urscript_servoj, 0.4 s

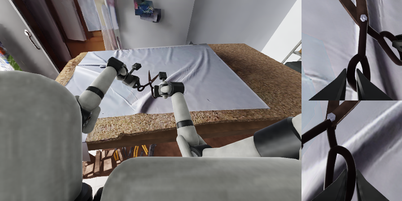R joints 3 -18 -14 -103 -6 63 -1, 623 15 56, 68 29 -67, 22 -96 -19, 13. L joints -32 22 -17 -85 8 61 -46, 644 136 86, 34 -49 -80, -64 -75 18, 14. Torso joints 704. Base. Camera 64 59 551, 70 0 -72, 0 -100 1
servoj([0.0446, -0.3059, -0.2503, -1.8030, -0.1017, 1.1054, -0.0091]) # right
rq_move(217) # right
servoj([-0.5505, 0.3840, -0.3053, -1.4863, 0.1444, 1.0683, -0.8072]) # left
rq_move(216) # left
set_torso([0.704])
set_base([0.000, 0.000, 0.0000])

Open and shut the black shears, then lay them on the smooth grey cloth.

servoj([0.0414, -0.3027, -0.2476, -1.8056, -0.1010, 1.1058, -0.0157]) # right
rq_move(255) # right
servoj([-0.6713, 0.3712, -0.3765, -1.3133, 0.0788, 0.9649, -0.9661]) # left
rq_move(231) # left
set_base([0.000, 0.000, 0.0004])
